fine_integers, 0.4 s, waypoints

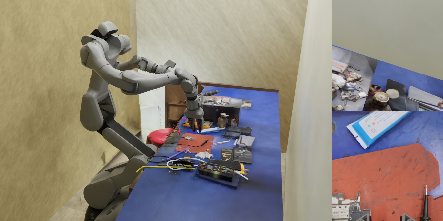R 547 19 75, 5 35 -94, 99 -12 1, 27. L 427 265 265, 93 3 -37, 15 -94 30, 119. Camera 975 -1661 825, -33 88 -34, 94 35 0
54660,1876,7499,-21590,-19109,-4041,2700,42729,26525,26520,24297,4435,16655,11899

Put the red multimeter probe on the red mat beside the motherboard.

41757,7253,6140,-18022,-22111,-3307,2756,42729,26525,26520,24297,4435,16655,11899
